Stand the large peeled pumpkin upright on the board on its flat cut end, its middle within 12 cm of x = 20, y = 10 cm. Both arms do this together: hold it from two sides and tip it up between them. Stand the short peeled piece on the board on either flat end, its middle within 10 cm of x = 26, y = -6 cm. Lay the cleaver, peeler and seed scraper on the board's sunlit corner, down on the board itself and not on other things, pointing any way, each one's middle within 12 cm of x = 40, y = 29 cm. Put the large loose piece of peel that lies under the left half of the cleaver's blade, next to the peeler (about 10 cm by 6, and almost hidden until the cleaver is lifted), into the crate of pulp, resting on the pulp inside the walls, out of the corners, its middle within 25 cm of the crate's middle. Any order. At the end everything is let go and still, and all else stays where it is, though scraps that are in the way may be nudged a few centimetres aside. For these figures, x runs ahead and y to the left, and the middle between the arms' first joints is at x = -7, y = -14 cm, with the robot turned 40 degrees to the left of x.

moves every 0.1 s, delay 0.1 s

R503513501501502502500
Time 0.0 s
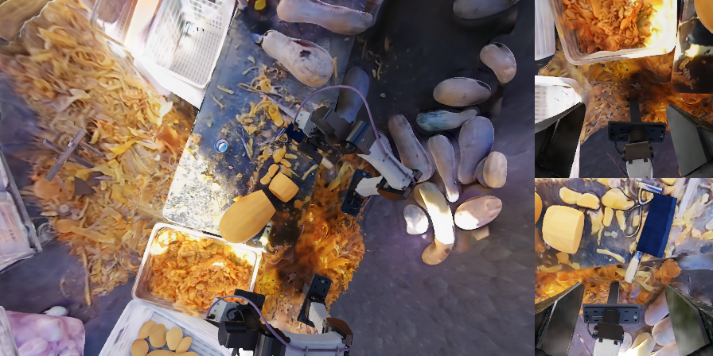C583 R540750311455587519539500592087 L487754173458590515535501594087

R506526502503504504500
R511547504506509509491
R512552508511512516491
R510558513514515521489
R504557519517517524494
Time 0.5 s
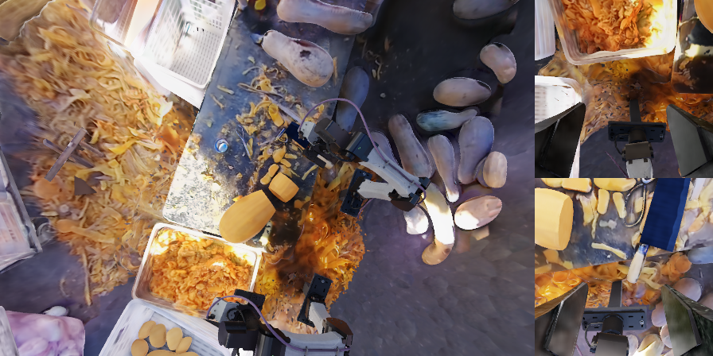C583 R550775308456587522546500589077 L487754173458590515535501594087

R500557524517518525490
R499556525518518525494
R501542527517516523495
R502529526516514522500
R496503525514510518500
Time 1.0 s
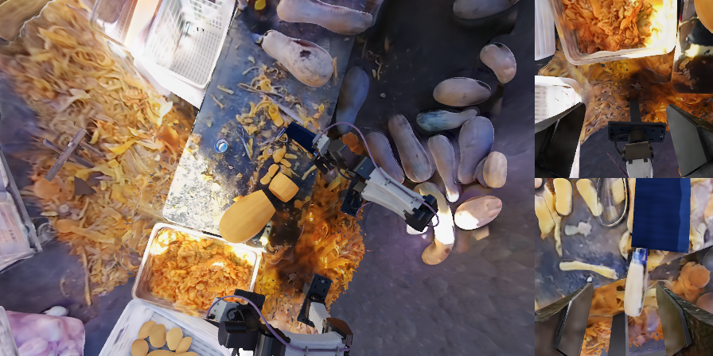C583 R558806311448575541562500578067 L487754173458590515535501594087

R490490519511506514500
R487482514508503510500
R490485511506502508500
R494489508504502505500
R495491506504502505500
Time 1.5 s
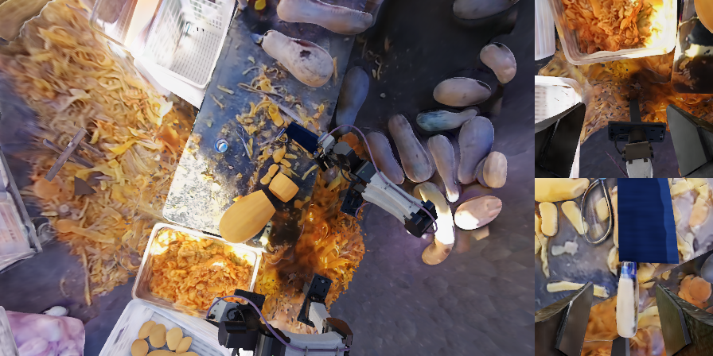C583 R557805315444567548565500576067 L487754173458590515535501594087

R496493504503501504500
R498495503502501502500
R500498502
hold
hold
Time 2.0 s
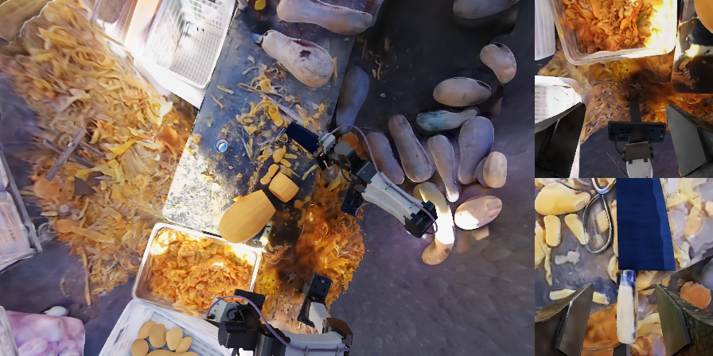C583 R556803316442564551566500575067 L487754173458590515535501594087

R502510499
R503520499
R505530499
R505533499
R502527502
R499521503502498502500
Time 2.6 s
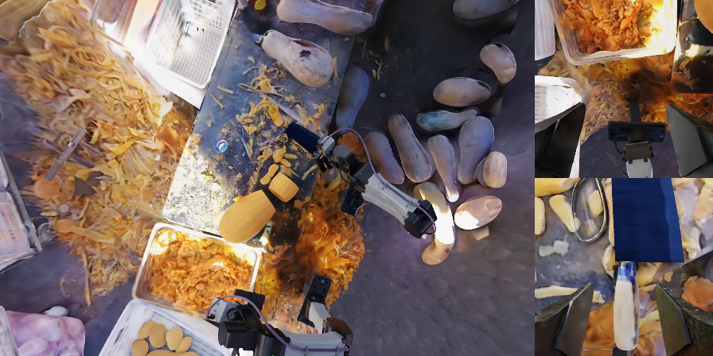C583 R559815314444566550567500574067 L487754173458590515535501594087

R496513504503497503500
R495510503503497502500
R494509500502496502500
R494509500501496501500
R496506500501496501460
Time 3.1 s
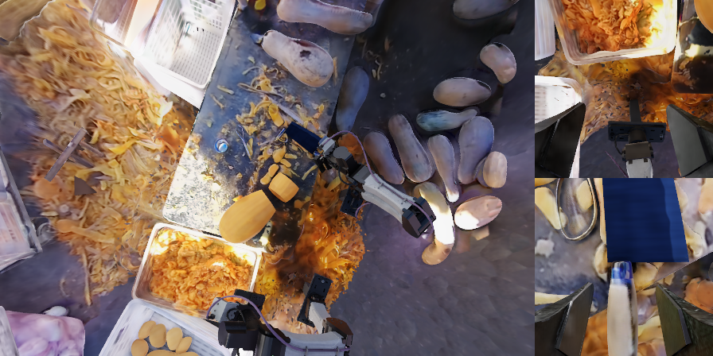C583 R559820316444563553569500573067 L487754173458590515535501594087

R496503499501496500460
R496500498501496501460
R498501498500496500470
R499501499500497500471
R498501498500496499471
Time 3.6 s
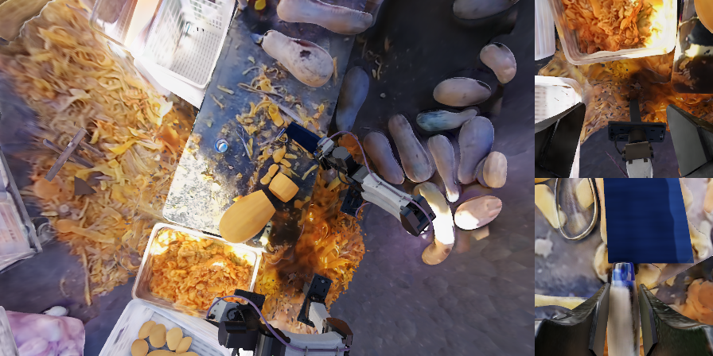C583 R558821316443564552568501573030 L487754173458590515535501594087

R498491498501496499490
R498481498501497500490
R496464500502498502490
R494448503504498505490
R489433508507499508490
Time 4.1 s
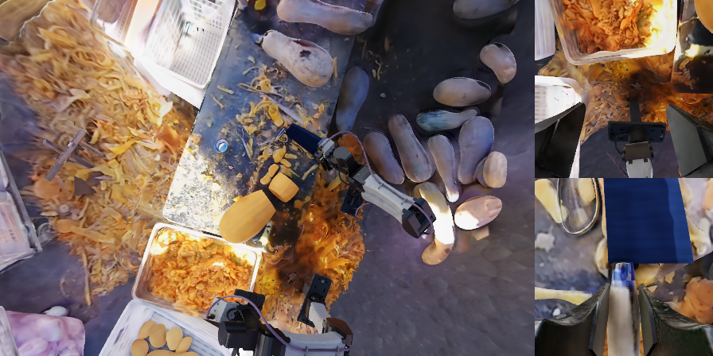C583 R559817315443564551567500574030 L487754173458590515535501594087

R487426509509498510490
R488432508509499510490
R491439507508499509490
R493455505506499507490
R494465504505500506490
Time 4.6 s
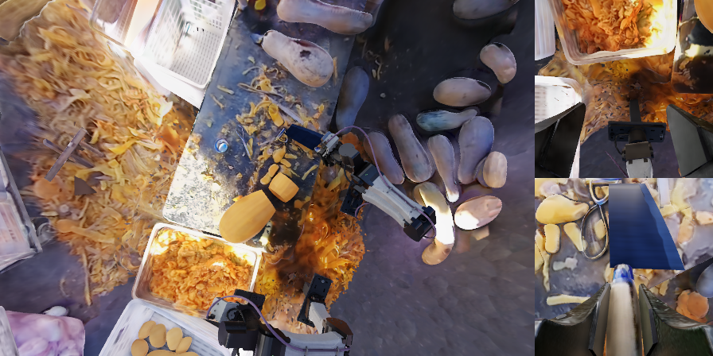C583 R556801317439557554566500575030 L487754173458590515535501594087

R493470504505499506490
R493470505506500507490
R493468507506500508490
R492468507506500507490
R492470506506500507490
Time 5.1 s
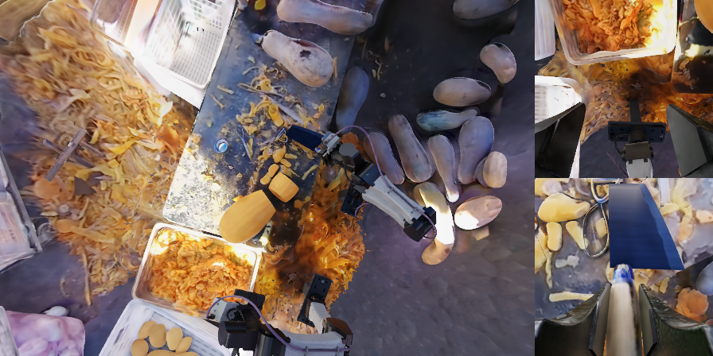C583 R556799317438557554566500575030 L487754173458590515535501594087

R493477505505500506490
R497488503503500504490
R498495503
R498497502
R498498502
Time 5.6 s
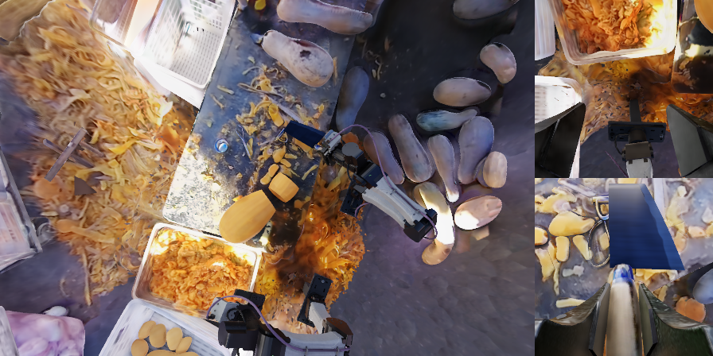C583 R555794317436553555565500576030 L487754173458590515535501594087

R498498502
R498498502
R498498502
R499499502
hold
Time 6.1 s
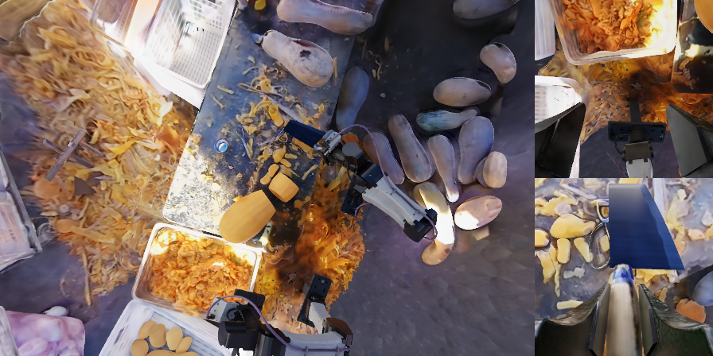C583 R555793318435552556565500576030 L487754173458590515535501594087

hold
hold
hold
hold
hold
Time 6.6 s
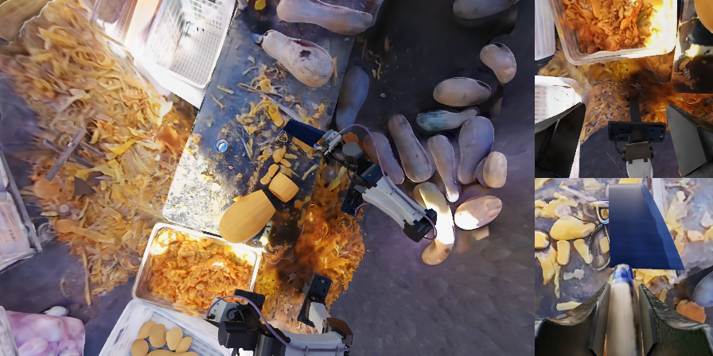C583 R555793318435551556565500576030 L487754173458590515535501594087

hold
R493490496500498500490
R486479493500497500490
R474457488500494500490
R468442484500493500490
R466437482499493498490
R467440481498493496490
R465449479498489495490
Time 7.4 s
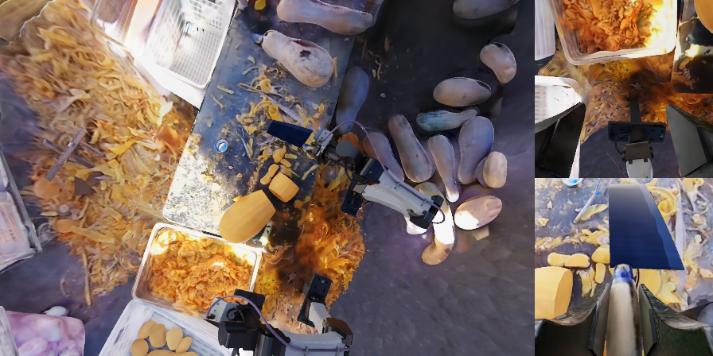C583 R537766311423545545551502586030 L487754173458590515535501594087

R462458477498485493490
R456473472498475492490
R450484467499466492490
R448498463499458493490
R449506459500452494490
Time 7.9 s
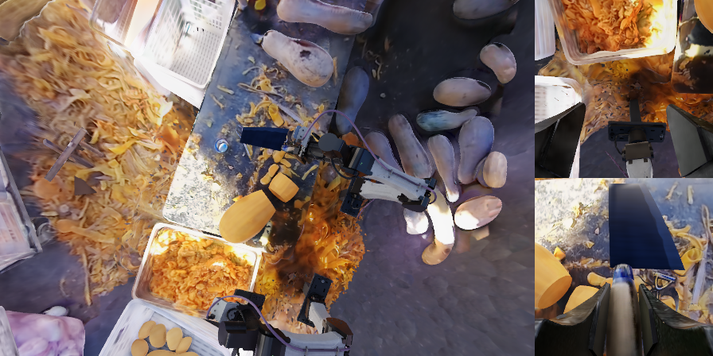C583 R515749304414546520524502597030 L487754173458590515535501594087

R450509456500449496490
R451506455500447498490
R452504454500447500490
R453504452500446500490
R454515449499446500490
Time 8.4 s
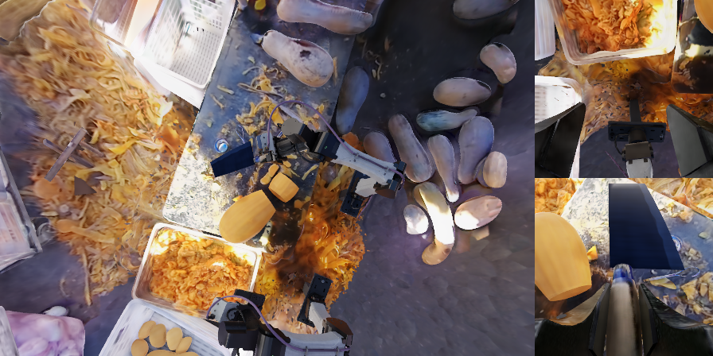C583 R489750295416547472468500595030 L487754173458590515535501594087

R457527446498447498490
R466545447497454495490
R475556450495461493490
R486562455494469491490
R490560460494475492490
